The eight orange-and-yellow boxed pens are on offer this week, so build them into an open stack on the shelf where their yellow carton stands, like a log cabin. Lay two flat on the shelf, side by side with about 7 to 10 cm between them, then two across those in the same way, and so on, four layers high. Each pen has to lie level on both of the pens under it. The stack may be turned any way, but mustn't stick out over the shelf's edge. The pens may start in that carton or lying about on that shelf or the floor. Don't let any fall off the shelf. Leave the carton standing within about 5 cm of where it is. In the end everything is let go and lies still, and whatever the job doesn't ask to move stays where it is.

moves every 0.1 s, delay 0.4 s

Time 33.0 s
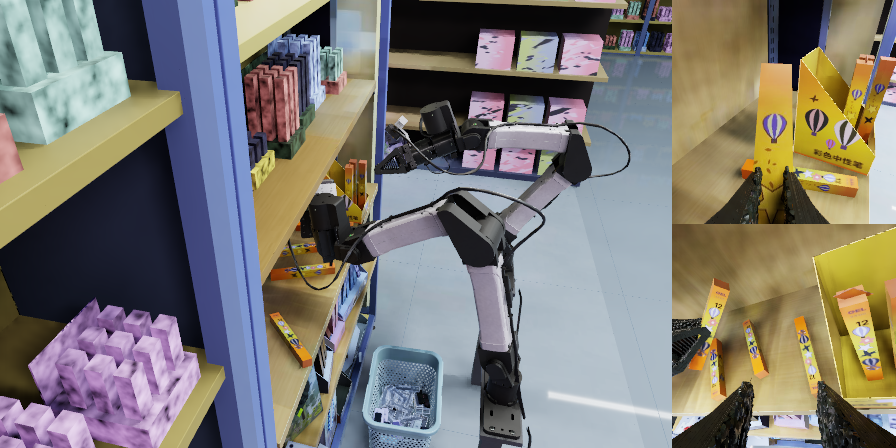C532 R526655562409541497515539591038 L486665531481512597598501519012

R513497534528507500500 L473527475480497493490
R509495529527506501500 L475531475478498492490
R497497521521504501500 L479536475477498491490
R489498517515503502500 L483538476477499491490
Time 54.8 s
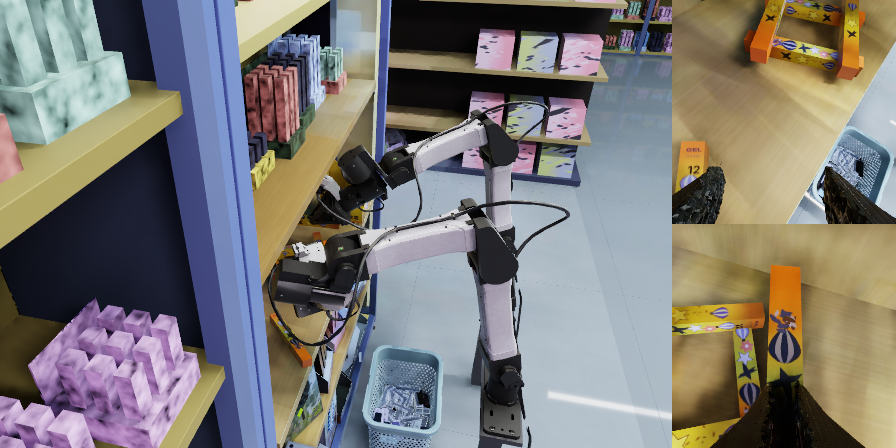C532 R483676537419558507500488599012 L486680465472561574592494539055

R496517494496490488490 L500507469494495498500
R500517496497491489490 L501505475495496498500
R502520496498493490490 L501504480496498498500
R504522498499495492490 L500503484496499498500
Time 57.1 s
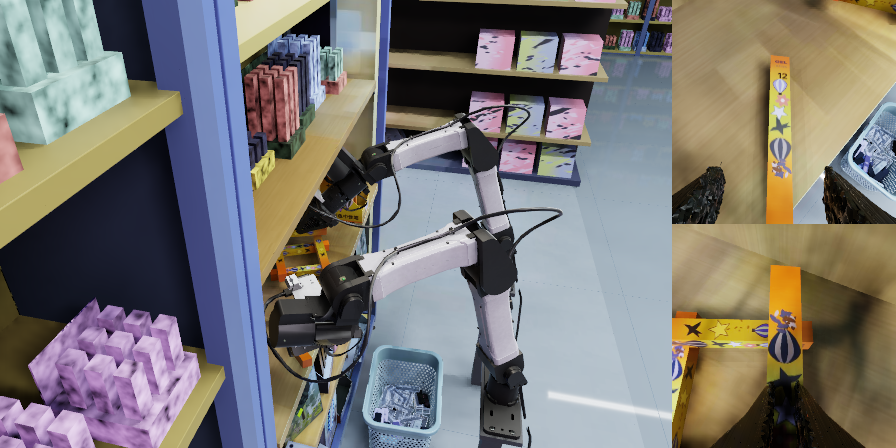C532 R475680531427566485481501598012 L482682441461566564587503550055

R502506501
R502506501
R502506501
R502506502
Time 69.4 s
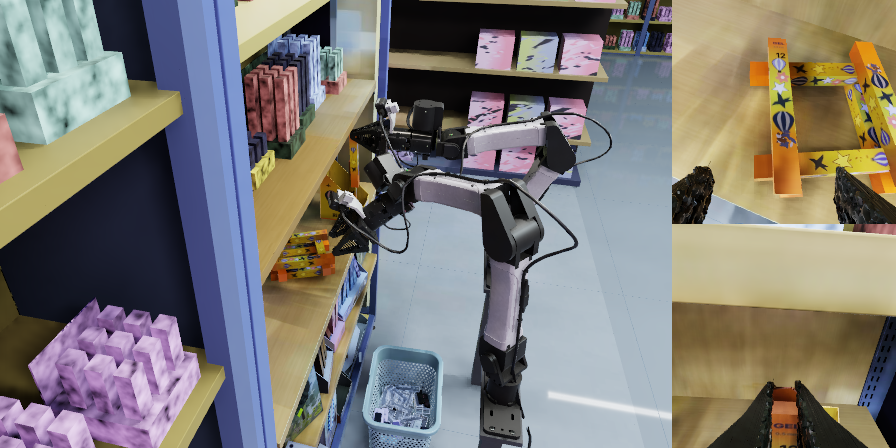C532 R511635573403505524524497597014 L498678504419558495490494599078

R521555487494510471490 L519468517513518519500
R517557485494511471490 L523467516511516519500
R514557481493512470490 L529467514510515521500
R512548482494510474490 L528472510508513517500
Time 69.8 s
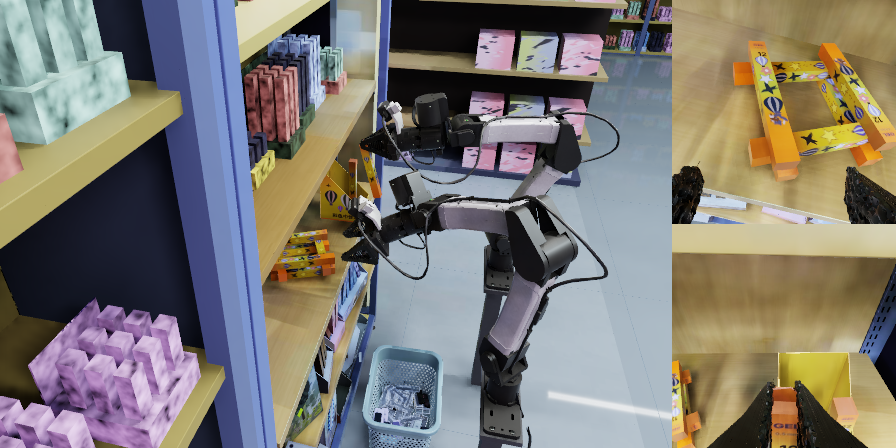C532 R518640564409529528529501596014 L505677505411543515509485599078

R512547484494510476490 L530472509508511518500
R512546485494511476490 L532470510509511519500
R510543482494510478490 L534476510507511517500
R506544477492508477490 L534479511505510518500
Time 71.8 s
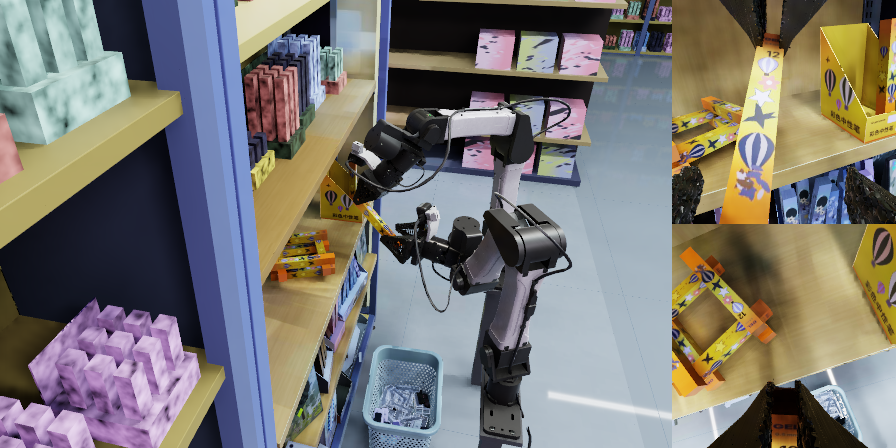C532 R513663537442579519553519583014 L529678524414494551550512586078

R510522501503499489490 L496489511502505503500
R510522502503500489490 L499491508501503502500
R510522501503499489490 L500493507501503502500
R510522501503499489490 L500491507501503502500
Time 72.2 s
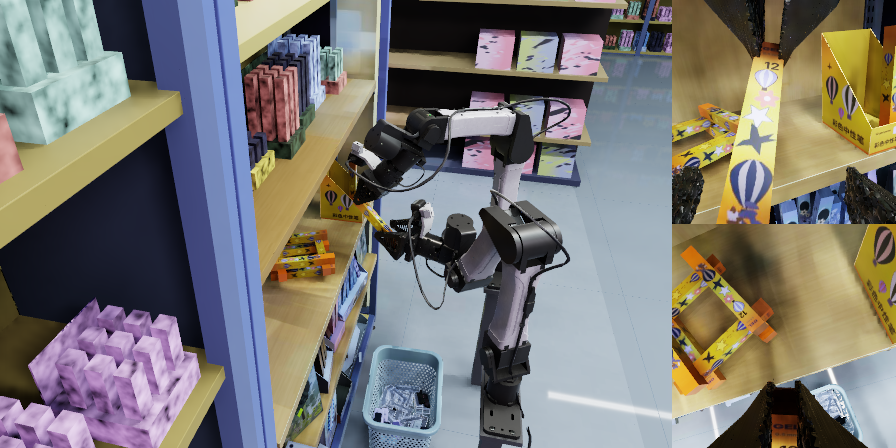C532 R513663537442579519553519583014 L525678526414493551550512586078

R510522502503500489490 L500491506501503502500
R510522502503500489490 L500491507501503502500
R510522502503500489490 L500491507501503502500
R510522502503499489490 L500491507501503502500
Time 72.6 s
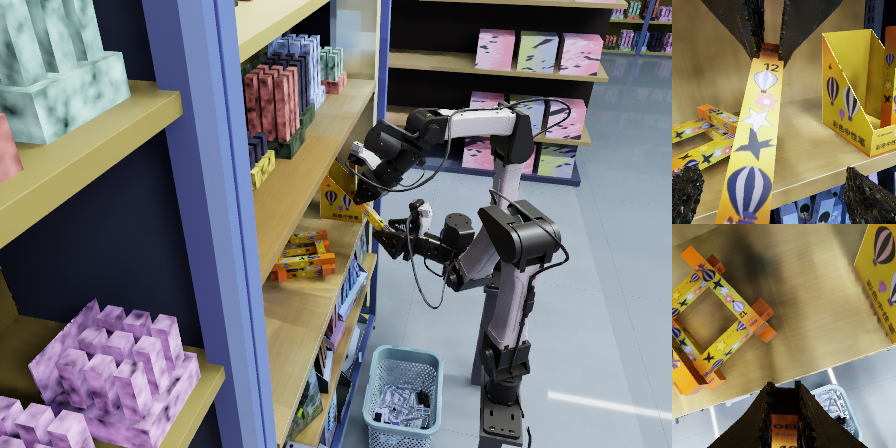C532 R513663537442579519553519583014 L525678527414493551550512586078

R510522502503499489490 L500491507501503502500
R509520502503499489490 L500491507501503502500
R509519501503499490490 L500492506501503502500
R508518501502499490490 L500494505501503502500
R508517501502499491490 L500497504500503501500
R508516501502499492490 L500497503
R508516500502499492490 L500497502
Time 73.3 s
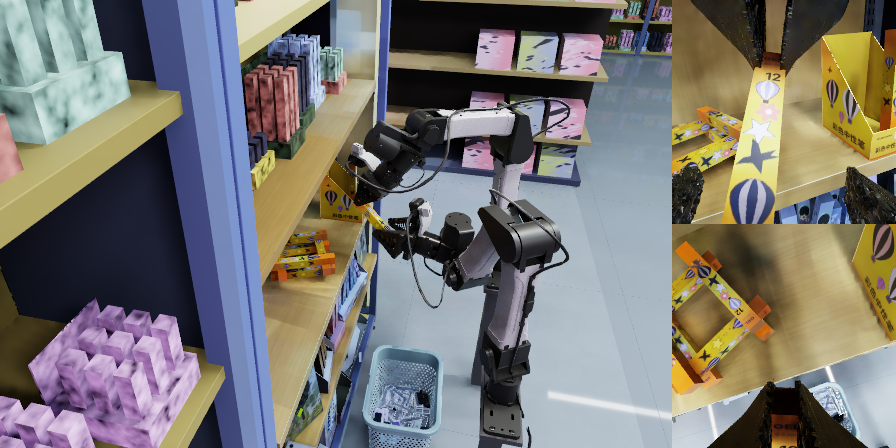C532 R513664537443580519553518583014 L525677527415493552551512585078

R508516501502499492490 L500497502
R508515502502499492490 L499497502
R508516501502499492490 L499497502
R508516501502499492490 L499497502
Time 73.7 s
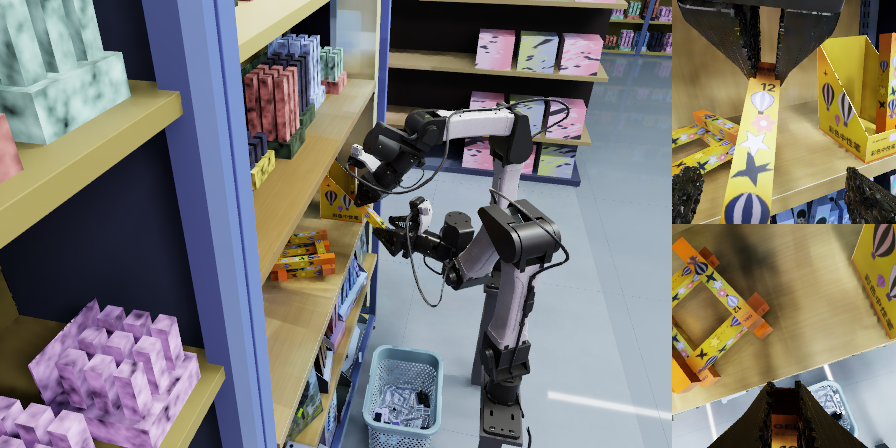C532 R513665537444581519554517583014 L525676528415492553552512585078

R508516501502499492490 L500497502
R508516501502499492490 L500497502
R508516501502499492490 L500498501
R508516501502499492490
R507515501502499492490
R507514501502499493490 L499498501
R506511501502499494490 L500498501
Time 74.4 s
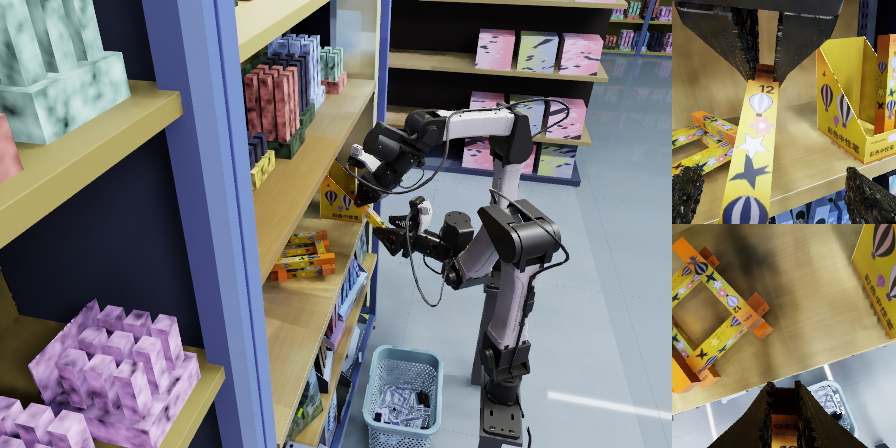C532 R514665537444581519554517583014 L525676528416492553552512584078

R507508501501499495490 L500497500
R507508501501499495490 L499497500
R507508501501499495490 L499497500
R507508501501499495490 L499497500
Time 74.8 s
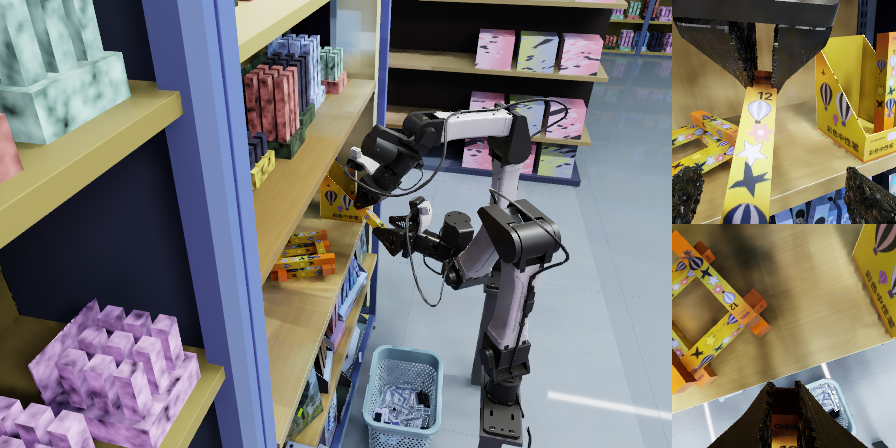C532 R513666537446581520554516583014 L525676528416492553552512584078

R507508501501499495490 L499497500
R506508501501499495490 L499497500
R506508500501499496490 L499497499
R506507500501499496490 L499497499
R506506500501499496490 L499497499
R506506500501499496490 L499497498
R506506500501499496490 L499497498
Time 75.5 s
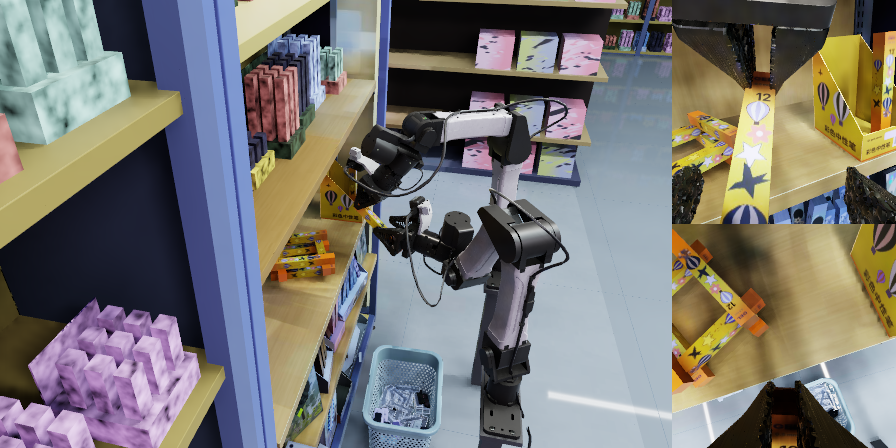C532 R513667537446582520554515583014 L525676529416492554553512584078

R505506500501499496490 L499497498
R505506499501499496490 L499497498
R505505500501499497490 L498497498
R505504499500499497490 L499496498
R506504499 L499496498
R506503499 L499496498
R505503499 L501501490502498502500
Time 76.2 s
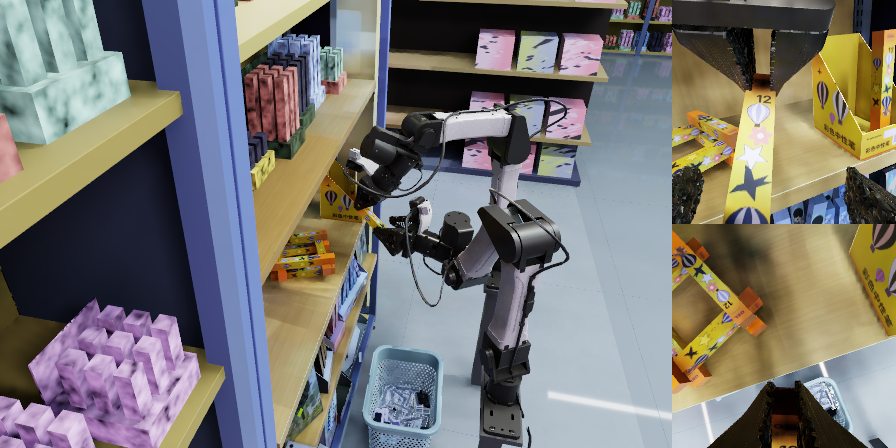C532 R513667537447582521554514583014 L525676529417493555554513583078

R505503499 L503505482502497503500
R505503499 L506509479502498503500
L508517479
R498497499 L506516485498499501460
R497496499 L504514491498499500460
R496496500501500503490 L503511494498499500460
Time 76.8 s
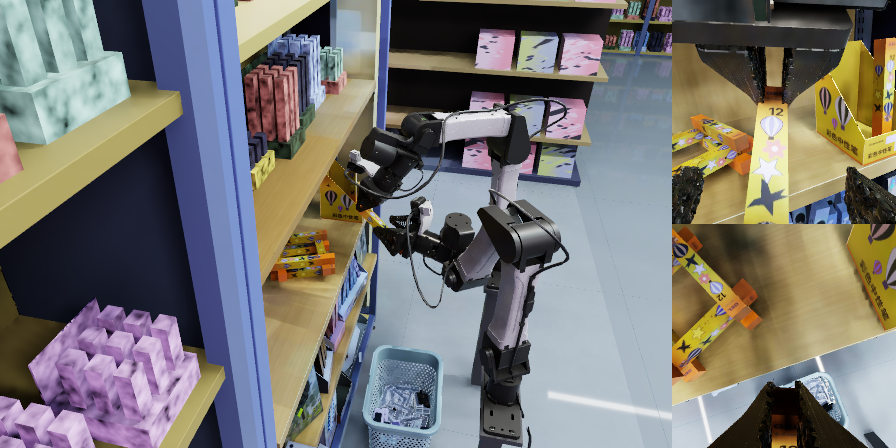C532 R515669537450584520555512583014 L525675527417489554553512584078

R498497500 L502510495498499499469
R500498501 L502510494498499499479
R502499502 L501510493498498499493
R502499502 L501509497498499498494
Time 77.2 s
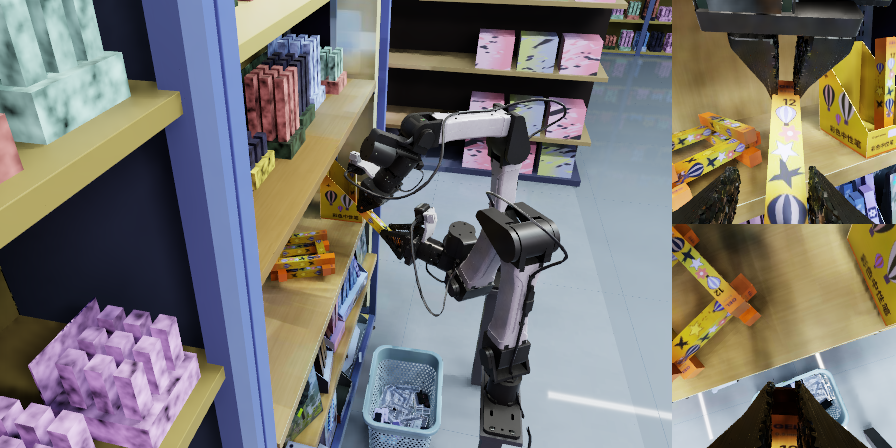C532 R515669537450584520555514582014 L527677524417487554553512584029

R502499502 L500509500498499498494
R502499502 L500509500498499498494
R502499502 L500509500498499498490
R506498500502499499540 L500509500498499498490
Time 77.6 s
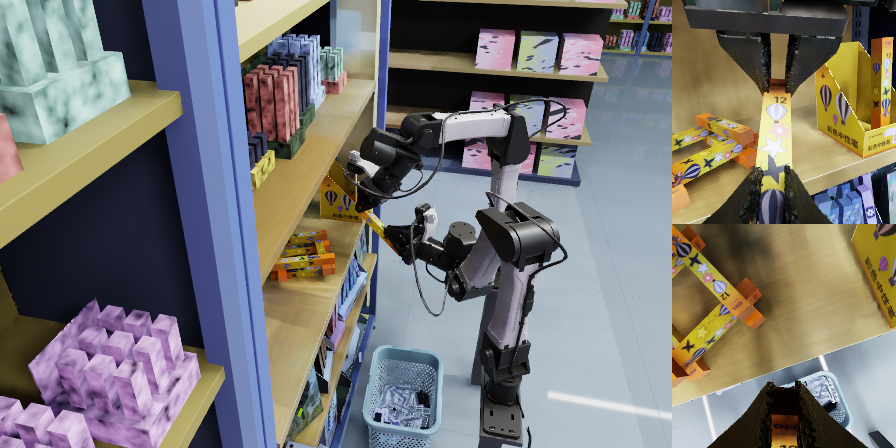C532 R514669537449584519555514582014 L527677525418487555554512583014

R510497499502498498540 L500509500498499498490
R513487499502499500529 L500508500498499498490
R512475500501500504500 L500507500
R513464500501502506500 L501505500
R513453500501503509500 L501504500
R509456506503501515500 L491494496500502499490
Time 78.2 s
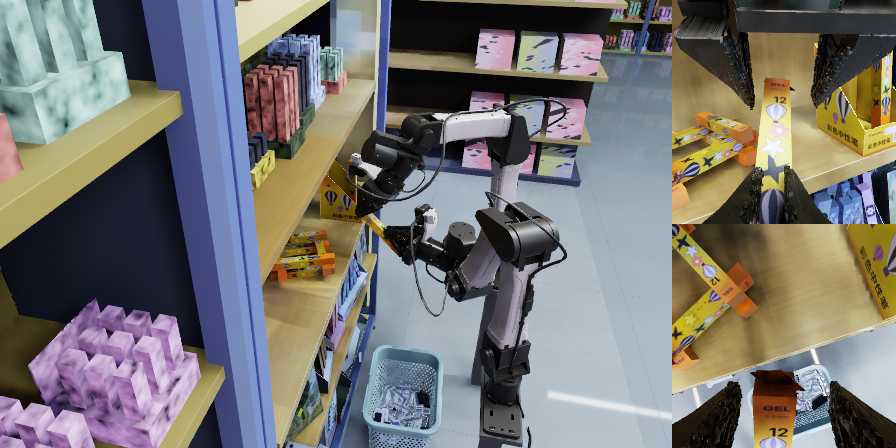C532 R517670536453586520554509584053 L527678525417488555554513583014

R507467513505500518500 L481484492501504499490
R503476515505500517500 L480480492502505499490
R496478523506499520500 L480471497502510499490
R489477530506498524500 L479473502500514498490
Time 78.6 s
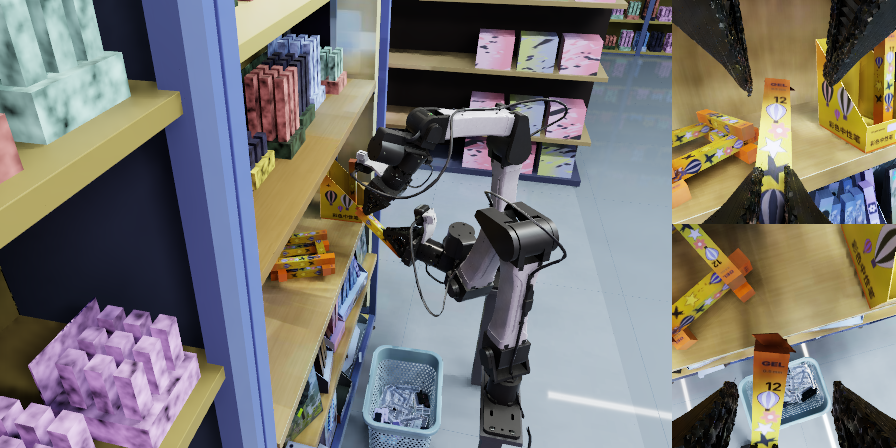C532 R521665535454586522551506586056 L526678524417489555553513584014

R489477533506499524500 L480479503498514498490
R486470537505497527482 L480481504496516497490
R482467536505495529482 L480484506494518496490
R483470532505494526491 L482483505495517496490
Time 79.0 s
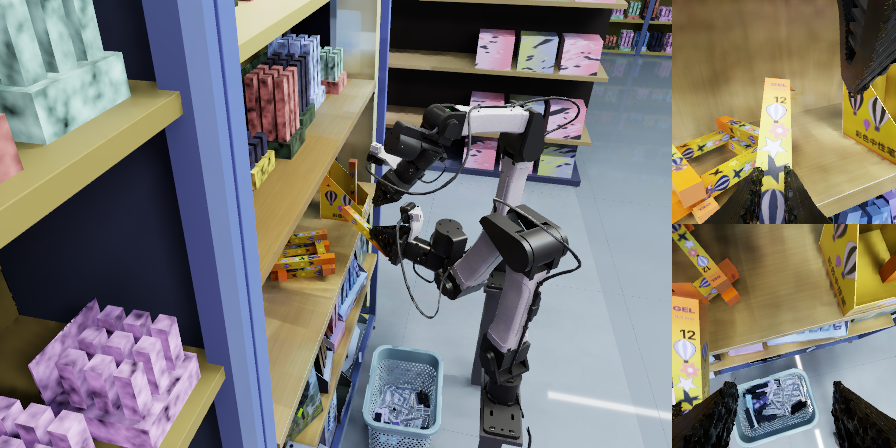C532 R528664541447580526547502588056 L515672519416490554552513584014

R481467530506492527500 L480487505495518495490
R480464530507490528500 L480493507493520494490
R482464530507491527500 L479496506492518494490
R483460529508490529500 L476502507491519493490
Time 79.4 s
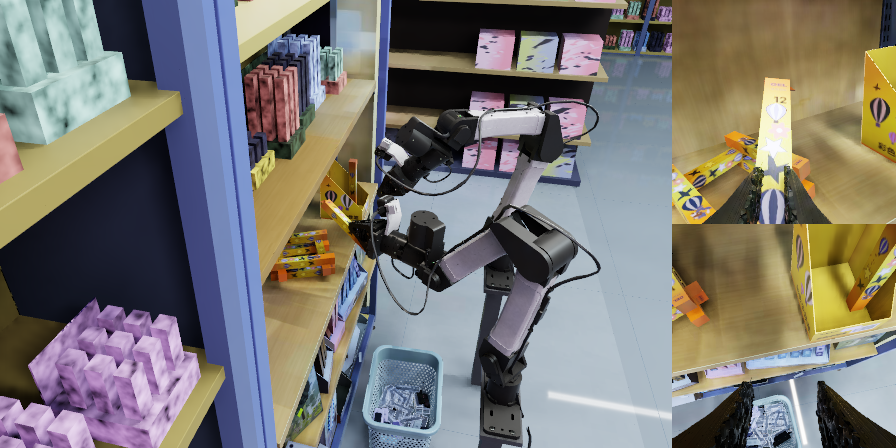C532 R529664554436570531544501590038 L503667516420495560558516580014

R484456527509489530500 L475510507489521491490
R486458525509489529500 L476510505489521491490
R487456524511488529500 L476512504489522490490
R488455523512487530500 L478514506489524489490
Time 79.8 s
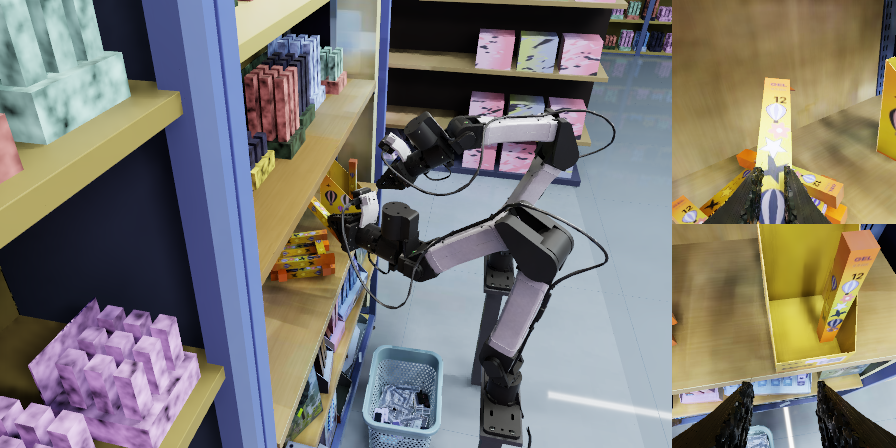C532 R528663566426559531539500592038 L492663515427501569568517572014

R490457518512488528500 L484516507490522490490
R489457511512488528500 L487521506489522488490
R487457506513488528500 L488523506488523487490
R481463504511491524500 L487522505489522486490
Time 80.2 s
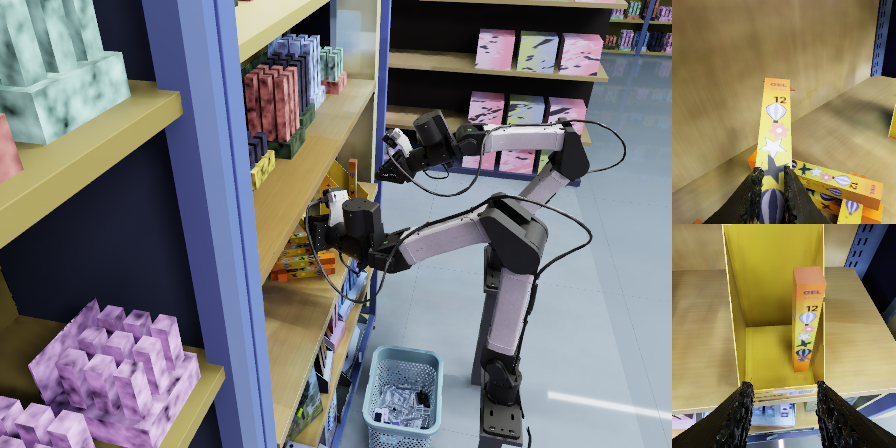C532 R528663575418549531534498594038 L480664513436512576577518561014

R477467505508494521500 L490524503489521486490
R479466502506496518500 L504524503492517487490
R485469502504497516500 L508522505492516487490
R491468501504498515500 L509521504492515486490
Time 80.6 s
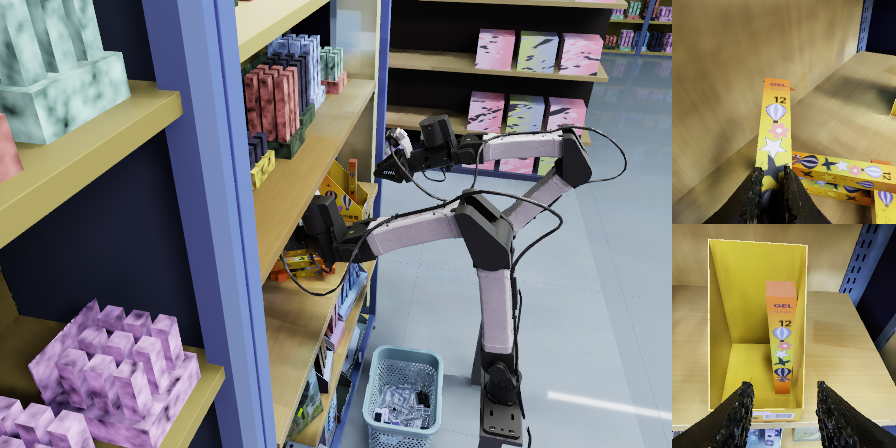C532 R527664581412537528528495596038 L469666513451526583587516547014

R493468500503498515500 L504517504492515487490
R494471500503498513500 L507520501492514485490
R495473500503498513500 L513524500495511486490
R495473500503498512500 L517525501497508488490
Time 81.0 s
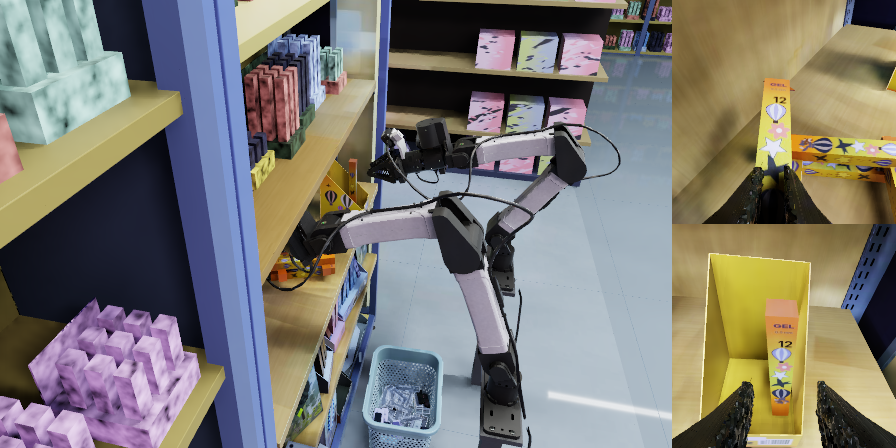C532 R523663582409532527526493596038 L464671513464538585593512534014

R495473500503498512500 L518523502499507490490
R495473500502498512500 L514520503501506493490
R495473500502498512500 L512521503501505494490
R495473500502498512500 L511523503501505493490
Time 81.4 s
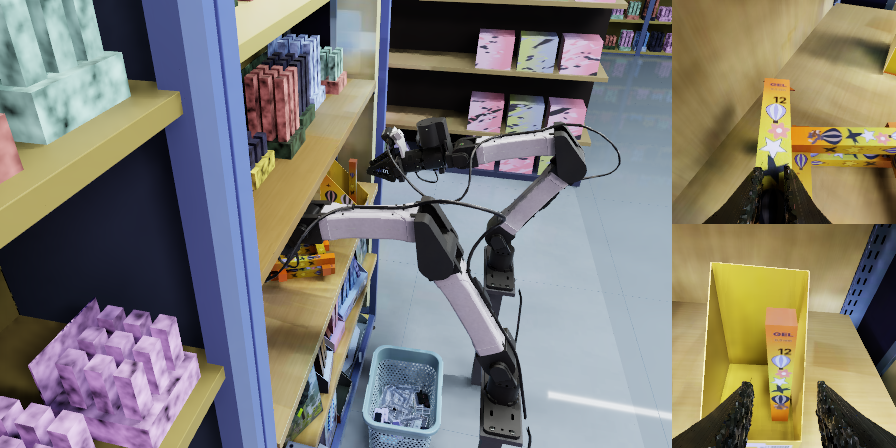C532 R522663582409531527526493596038 L462674513474547584596507525014

R495473500502498512500 L510519504502504494490
R495473500502498512500 L508514504502504495490
R495474501502499512500 L508513504502504496490
R496475501502499511500 L508510504502504496490
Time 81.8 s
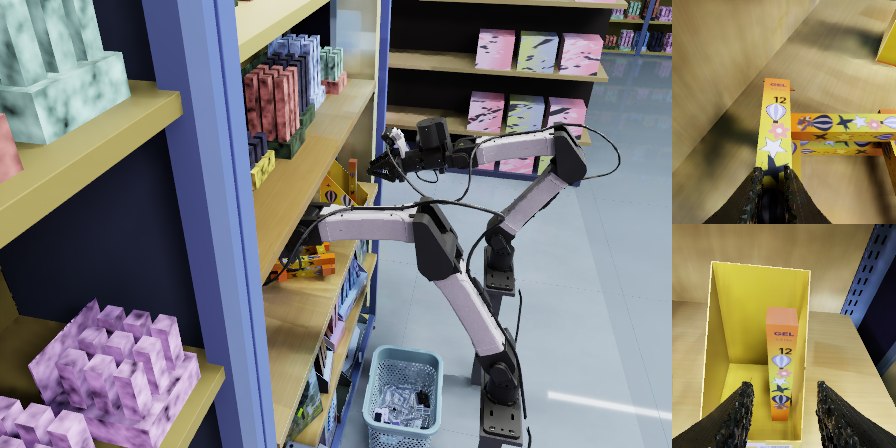C532 R522663582409531526525493596038 L463677512476549584597505524014

R496476502502499511500 L508510504502504496490
R496477502502499511500 L508510504502504496490
R497477502502500511500 L508510504502504496490
R497477502502500510500 L508510504502504496490
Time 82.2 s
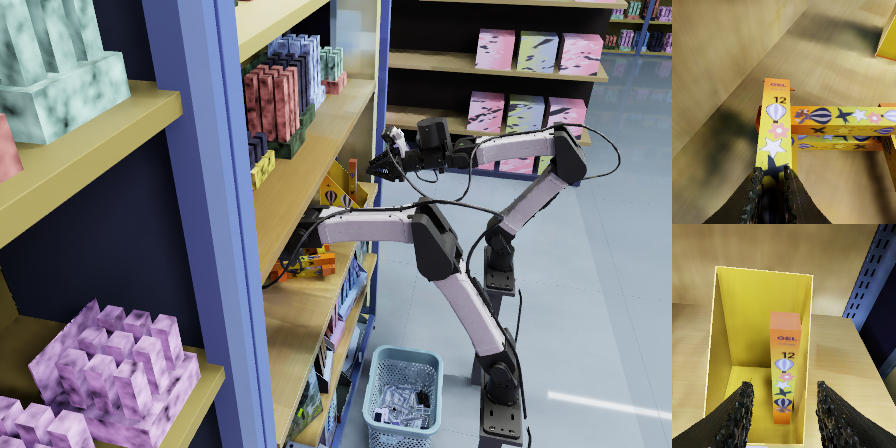C532 R522662582408529526524493597038 L464678512477550584597504524014

R497478502502500510500 L507510504502504496490
R497478502502500510500 L505508503502503497490
R497478502502500510500 L504505502
R497478502502500510500 L503502501
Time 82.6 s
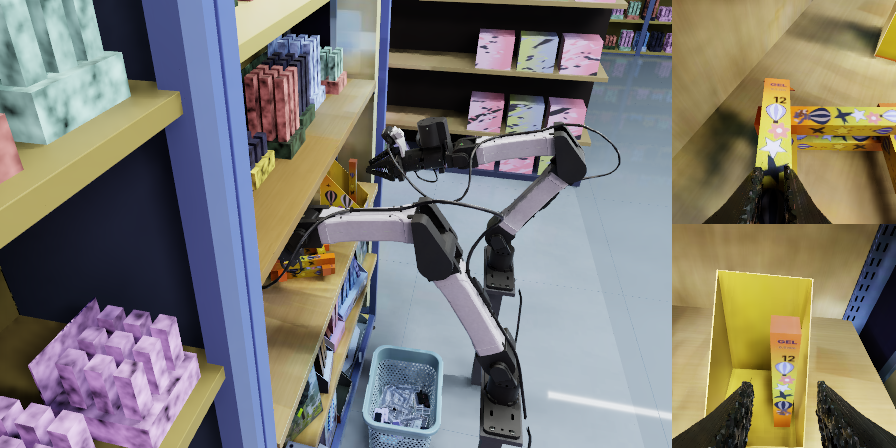C532 R522661582408528525524493597038 L464679513478549584597504523014

R497478502502500510500 L502500501
R497480502502500509500
R498483501501500508500
R499487501501500506500
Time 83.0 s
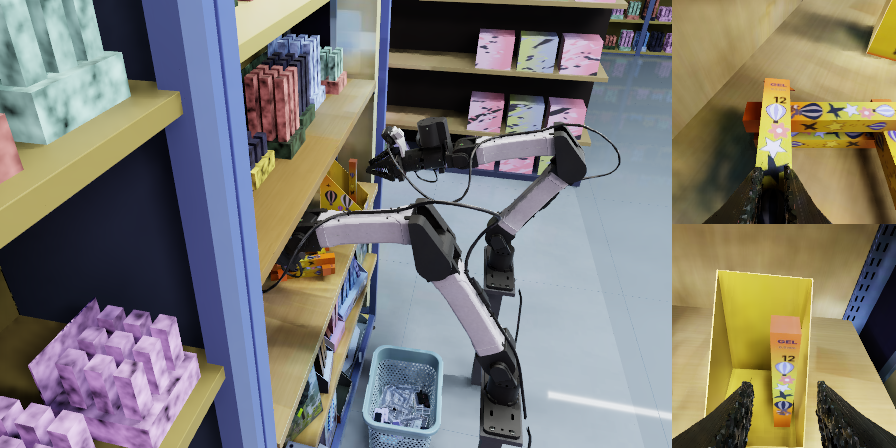C532 R522661582407528525524493597038 L465681513481549585598501521014

R499490500500500505500
R499491500500500504500
R500491500500500504500
R500491500500500504500
